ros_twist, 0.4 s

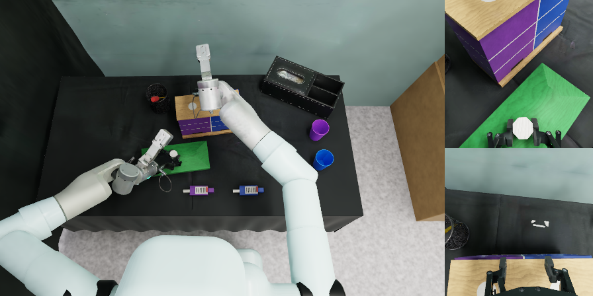R 659 14 192, 57 7 -82, 12 -99 0, 55. L 459 141 72, 56 -43 -71, -61 -79 0, 26. Camera 46 -43 1177, 37 0 -93, 0 -100 -1

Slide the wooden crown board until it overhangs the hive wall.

right_twist: {linear: {x: 0.000, y: 0.000, z: 0.000}, angular: {x: 0.00, y: 0.00, z: 0.00}}
right_gripper: {position: 0.055}
left_twist: {linear: {x: 0.001, y: -0.002, z: -0.036}, angular: {x: 0.00, y: 0.00, z: 0.00}}
left_gripper: {position: 0.000}
